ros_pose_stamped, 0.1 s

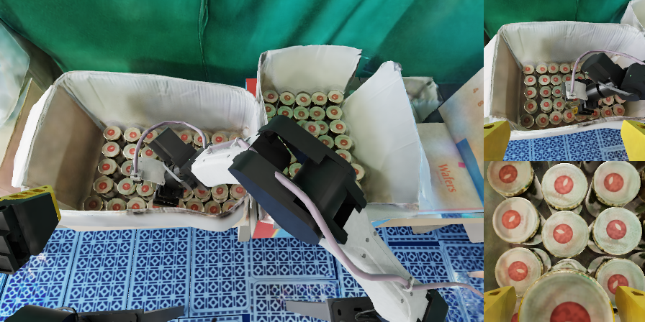R 322 185 241, 13 58 -80, 99 -10 9, 68. L 165 246 616, 80 -14 -58, -17 -99 1, 80. Camera 53 5 888, 46 -5 -89, -5 -100 3
right_pose: {position: {x: 0.3224, y: 0.1846, z: 0.2405}, orientation: {x: -0.695, y: -0.646, z: -0.261, w: 0.178}}
right_gripper: {position: 0.0679}
left_pose: {position: {x: 0.1654, y: 0.2463, z: 0.6159}, orientation: {x: 0.885, y: -0.074, z: 0.457, w: 0.041}}
left_gripper: {position: 0.0801}

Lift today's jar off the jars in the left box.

right_pose: {position: {x: 0.3242, y: 0.1846, z: 0.2352}, orientation: {x: -0.694, y: -0.647, z: -0.262, w: 0.176}}
right_gripper: {position: 0.0682}
left_pose: {position: {x: 0.1654, y: 0.2463, z: 0.6158}, orientation: {x: 0.886, y: -0.074, z: 0.457, w: 0.041}}
left_gripper: {position: 0.0795}
